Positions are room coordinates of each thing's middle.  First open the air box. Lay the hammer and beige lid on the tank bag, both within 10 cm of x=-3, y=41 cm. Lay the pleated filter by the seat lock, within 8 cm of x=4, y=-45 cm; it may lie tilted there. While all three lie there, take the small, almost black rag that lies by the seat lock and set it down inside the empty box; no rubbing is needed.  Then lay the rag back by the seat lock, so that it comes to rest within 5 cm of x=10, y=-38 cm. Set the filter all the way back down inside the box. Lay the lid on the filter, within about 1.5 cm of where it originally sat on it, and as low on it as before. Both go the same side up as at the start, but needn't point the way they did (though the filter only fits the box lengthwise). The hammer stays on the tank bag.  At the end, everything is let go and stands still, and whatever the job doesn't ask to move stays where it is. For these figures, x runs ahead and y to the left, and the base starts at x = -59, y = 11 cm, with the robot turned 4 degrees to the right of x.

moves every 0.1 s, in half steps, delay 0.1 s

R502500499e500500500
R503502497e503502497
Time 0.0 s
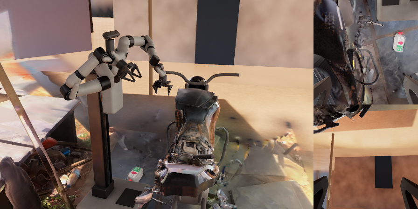C520 R473603634575561475533499595089e375619628 L509659735499600500406499533089e475572803

R506500492502500499500e507502496
R510498484504500499500e508502493
R514496479506502498500e512502492
R517494475508500498500e515502489
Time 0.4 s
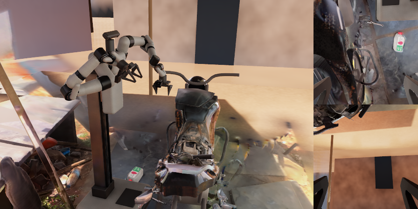C520 R475603632575562477533495594089e377619626 L509659735499600500406499533089e475572803

R520494472507500496500e519502487
R524494469507500496500e522502484
R527496466510500497500e526502483
R529496461512500498500e527500481
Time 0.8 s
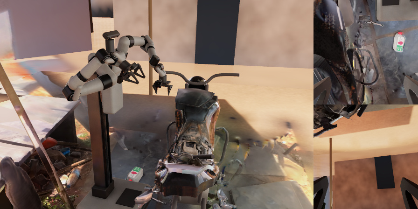C520 R480602625575563481534488593089e381619623 L509659735499600500406499533089e475572803

R531498460512500498500e529498480
R534500464510500499500e532498481
R539504464511498501500e536496480
R541508464511498501500e537494479
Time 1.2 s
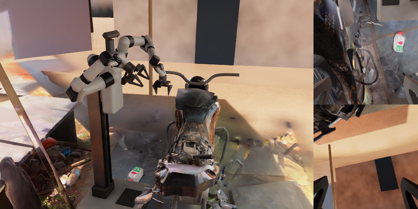C520 R488604617574566487534479591089e387618619 L509659735499600500406499533089e475572803

R543512463511500503500e536492480
R543516469512498505500e538490481
R545520471510498505500e540488481
R545524477509498508500e541486483
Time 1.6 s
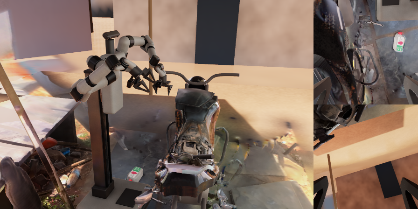C520 R495608610572570493536472589089e394617616 L509659735499600500406499533089e475572803

R544530481508496510500e541484483
R543534484506496511500e539482485
R541536489506496513500e537480486
R539542496505494515500e538476488
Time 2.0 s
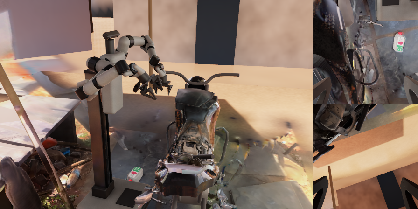C520 R505619605563578500538469587089e403613612 L509659734499600500406499533089e475572803

R533544498503494516500e537476490
R528544501501494516500e535474491
R523548505497492518500e534472493
R517550507496492520500e532472494
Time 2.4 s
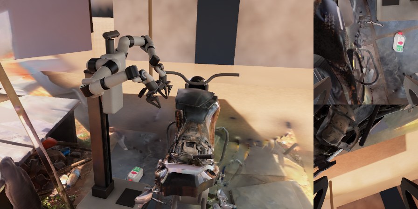C520 R510631605550586503540474588089e410607610 L509659734499600500406499533089e475572803

R511548507496492520500e530470496
R504548505494492519500e527470498
R496546508492492520500e523470499
R487548506492492521500e521470501
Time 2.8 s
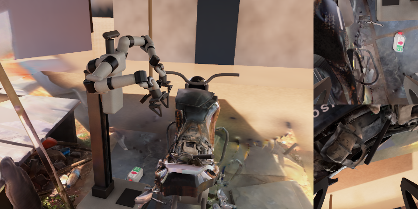C520 R510643605537593502540482590089e414602610 L509659734499600500406499533089e475572803

R483544499490492522500e521470501
R478540497490492520500e520470502
R477536499490490520500e516470503
R472534497490492520500e514472504
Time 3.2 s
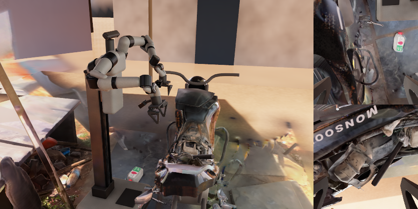C520 R505654605519598498538495592089e418596610 L509659734499600500406499533089e475572803

R472528490489492516500e510476505
R472522492488492514500e508478504
R469522489489494516500e508478504
R471518488490494516500e508480504
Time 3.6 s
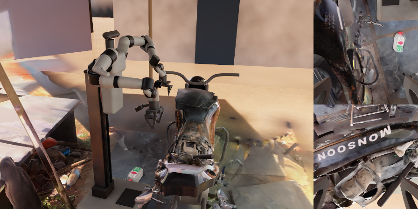C520 R496663603504599490534508594089e420591611 L509659734499600500406499533089e475572803

R474510485491494511500e506482504
R481508494492494509500e503486503
R484508495494496508500e503490503
R487504494496496506500e503494501
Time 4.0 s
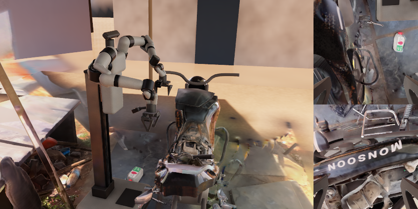C520 R490666600495599485531516594089e421588612 L509659734499600500406499533089e475572803

R497500497e501496502
Re500498500
R502500506
R502500506
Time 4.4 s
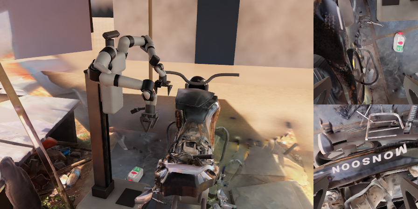C520 R489666599494598483531518594089e421587612 L509659734499600500406499533089e475572803

R504500505
R503500503
R502500506
R501500504
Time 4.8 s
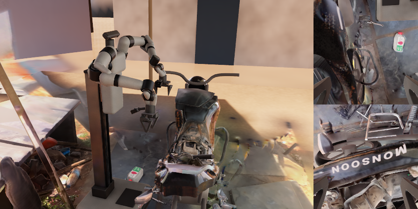C520 R490666599495598484530517594089e421587612 L509659734499600500406499533089e475572803

hold
L500480500500500500460
L500458500500500500460
L500446500500500500465
L504446499499500498485e475458495
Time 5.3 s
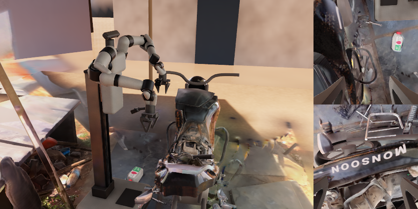C520 R490666599495598484530517594089e421587612 L509654735498600500406498533047e473570804

L499470498e484468495
L506488500
L506500498
hold
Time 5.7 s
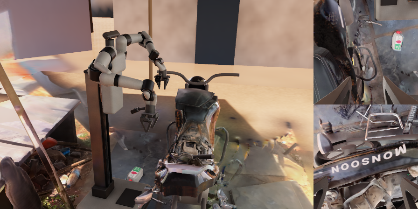C520 R490666599495599484530517594089e421587612 L509649735498600500406498533039e470565803

hold
hold
B505499501
B510497501
B514496501
